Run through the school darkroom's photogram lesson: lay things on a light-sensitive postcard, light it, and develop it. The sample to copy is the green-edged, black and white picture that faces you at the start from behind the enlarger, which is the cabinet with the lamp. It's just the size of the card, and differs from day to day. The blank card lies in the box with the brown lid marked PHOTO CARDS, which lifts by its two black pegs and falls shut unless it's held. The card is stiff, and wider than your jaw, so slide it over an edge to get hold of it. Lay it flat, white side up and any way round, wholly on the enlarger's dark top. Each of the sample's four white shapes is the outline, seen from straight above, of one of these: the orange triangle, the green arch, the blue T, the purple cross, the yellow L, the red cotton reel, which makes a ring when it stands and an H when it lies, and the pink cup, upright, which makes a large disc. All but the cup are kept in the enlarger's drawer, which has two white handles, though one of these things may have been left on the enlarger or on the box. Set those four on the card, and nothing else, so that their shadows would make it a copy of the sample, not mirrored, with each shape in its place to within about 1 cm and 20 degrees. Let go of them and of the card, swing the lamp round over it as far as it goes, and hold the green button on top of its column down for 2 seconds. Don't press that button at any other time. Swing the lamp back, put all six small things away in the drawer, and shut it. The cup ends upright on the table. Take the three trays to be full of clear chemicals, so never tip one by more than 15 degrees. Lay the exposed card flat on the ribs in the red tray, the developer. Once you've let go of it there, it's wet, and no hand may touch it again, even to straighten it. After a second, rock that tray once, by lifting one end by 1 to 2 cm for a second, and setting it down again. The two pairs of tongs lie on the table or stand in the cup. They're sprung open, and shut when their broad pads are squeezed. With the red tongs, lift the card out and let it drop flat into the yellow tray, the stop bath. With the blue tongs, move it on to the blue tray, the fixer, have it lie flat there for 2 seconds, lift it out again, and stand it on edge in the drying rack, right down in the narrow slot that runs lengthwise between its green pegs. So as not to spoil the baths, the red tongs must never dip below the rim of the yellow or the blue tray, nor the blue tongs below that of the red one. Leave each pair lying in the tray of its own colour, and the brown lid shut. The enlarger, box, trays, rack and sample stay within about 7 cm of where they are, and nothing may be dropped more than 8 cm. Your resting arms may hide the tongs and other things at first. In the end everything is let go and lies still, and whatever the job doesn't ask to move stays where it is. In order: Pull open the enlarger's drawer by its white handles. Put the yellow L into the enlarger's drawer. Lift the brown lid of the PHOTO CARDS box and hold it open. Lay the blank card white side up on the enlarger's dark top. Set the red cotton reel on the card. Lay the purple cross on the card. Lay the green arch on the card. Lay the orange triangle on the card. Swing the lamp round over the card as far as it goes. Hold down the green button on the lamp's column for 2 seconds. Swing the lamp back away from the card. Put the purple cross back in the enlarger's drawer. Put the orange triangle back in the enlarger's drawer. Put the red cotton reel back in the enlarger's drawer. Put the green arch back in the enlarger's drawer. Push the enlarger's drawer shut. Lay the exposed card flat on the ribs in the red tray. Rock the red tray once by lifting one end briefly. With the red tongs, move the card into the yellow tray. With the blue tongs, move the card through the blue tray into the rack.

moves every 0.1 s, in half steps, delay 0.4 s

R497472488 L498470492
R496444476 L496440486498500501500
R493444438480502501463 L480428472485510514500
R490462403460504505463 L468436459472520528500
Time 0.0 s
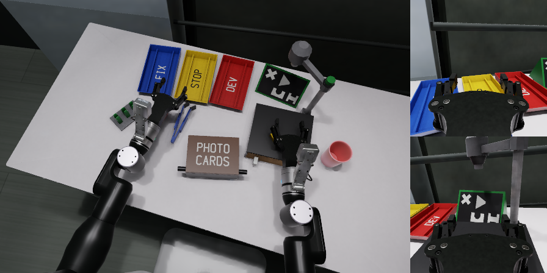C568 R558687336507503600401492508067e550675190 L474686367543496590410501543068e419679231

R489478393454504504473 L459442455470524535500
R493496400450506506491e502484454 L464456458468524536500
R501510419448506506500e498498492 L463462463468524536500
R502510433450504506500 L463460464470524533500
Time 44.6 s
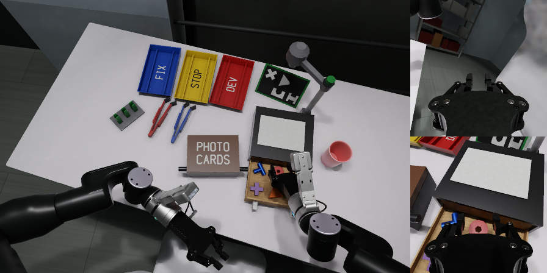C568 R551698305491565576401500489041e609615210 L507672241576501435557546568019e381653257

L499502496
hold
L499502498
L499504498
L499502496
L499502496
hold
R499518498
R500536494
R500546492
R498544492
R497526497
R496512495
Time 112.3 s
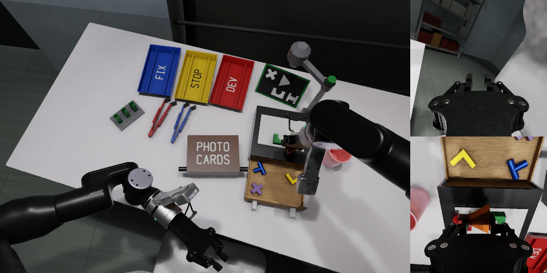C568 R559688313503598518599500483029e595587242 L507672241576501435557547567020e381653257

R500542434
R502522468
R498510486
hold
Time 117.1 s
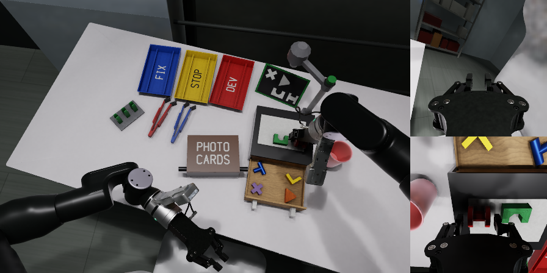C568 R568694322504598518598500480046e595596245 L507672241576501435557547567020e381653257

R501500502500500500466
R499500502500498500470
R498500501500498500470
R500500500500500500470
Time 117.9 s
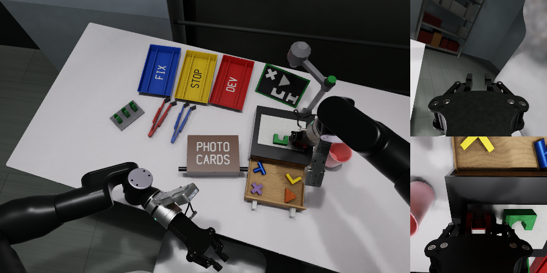C568 R567696322503598517598500481032e594598245 L507672241576501435557547567020e381653257

R499470498
R497440497
R478458465
R458492429
R443528397
R442538394
R442544394498500501490
R443544397e518534476
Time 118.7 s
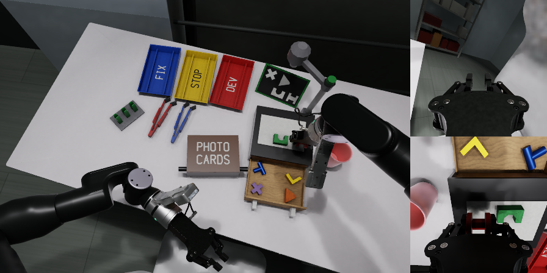C568 R564690318504598517598500480032e596595242 L507672241576501435557547567020e381653257

R457534420e514534482
R467526439
R484512471
R495504489
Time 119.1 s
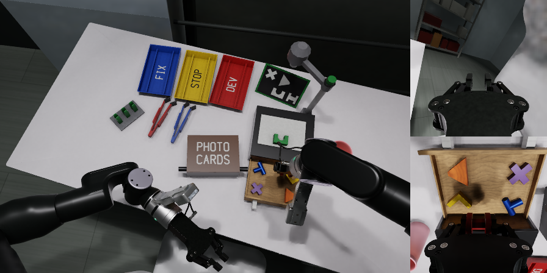C568 R553697298504598518598500480032e601596236 L507672241576501435557547567020e381653257

hold
hold
R502518499
R504536499
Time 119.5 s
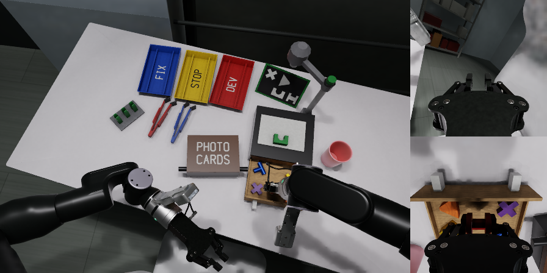C568 R547701288503599517598500480032e602601234 L507672241576501435557547567020e381653257

R501544498
R499540498
R499524498
R499510498
R498502501502502499514
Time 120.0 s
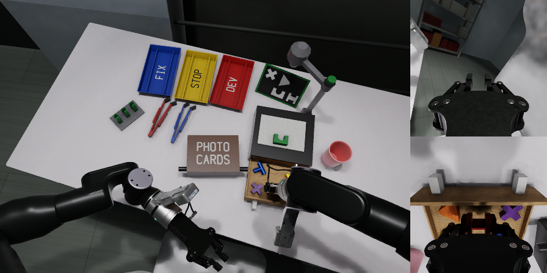C568 R548706288503598517598500480032e602602235 L507672241576501435557547567020e381653257

R499500502502502499509
R498500499500498500507
hold
hold
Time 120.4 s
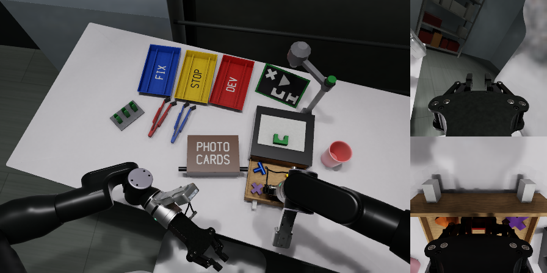C568 R548709288504598517598500480032e601604236 L507672241576501435557547567020e381653257

hold
hold
hold
hold
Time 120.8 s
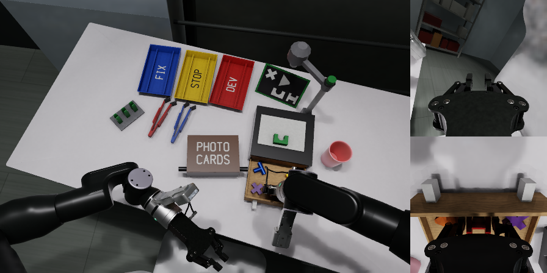C568 R548710288504598517598500480039e601604236 L507672241576501435557547567020e381653257

hold
R501470502
R501440502
R505418540502502499486
R507416571502502499486
R510426611504502499490
R511438630
R509462640
R508482641
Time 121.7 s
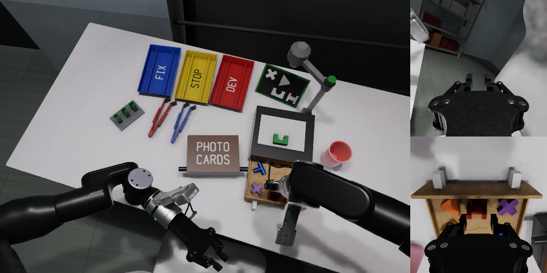C568 R548699291503599515598500480032e601600236 L507672241576501435557547567020e381653257

R505504609e452526559
R503516578e462532544
R499518535
R499508511
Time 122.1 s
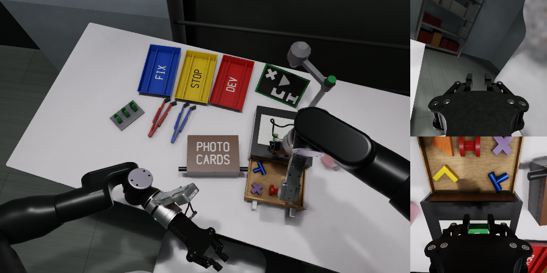C568 R550689315504599517598500480026e594596245 L507672241576501435557547567020e381653257

hold
hold
hold
R499512502
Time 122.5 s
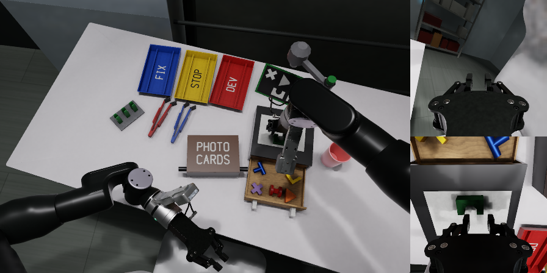C568 R550691328504598517598500480026e587600253 L507672241576501435557547567020e381653257

R499526504
R499534502
R500534500
R499520498
R499508498
R502502499500500500474
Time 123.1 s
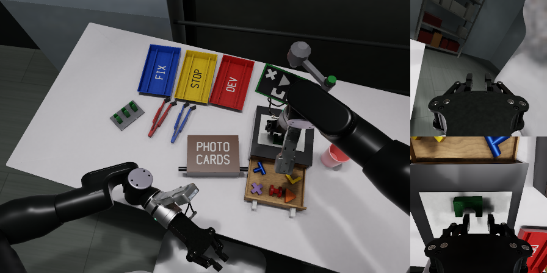C568 R550693329503598517598500480026e586601254 L507672241576501435557547567020e381653257

R502502499500500500474
R502502499500500500485
R502500499500500500491
R502500499499500498491
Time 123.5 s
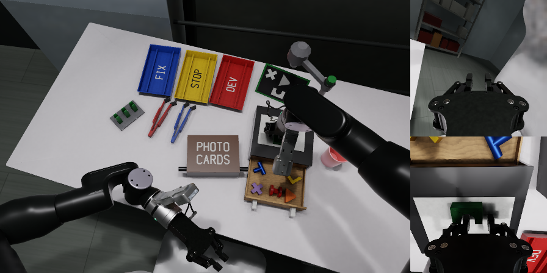C568 R550697329503598517598500480021e586603255 L507672241576501435557547567020e381653257

R502500499499500498491
hold
hold
hold
hold
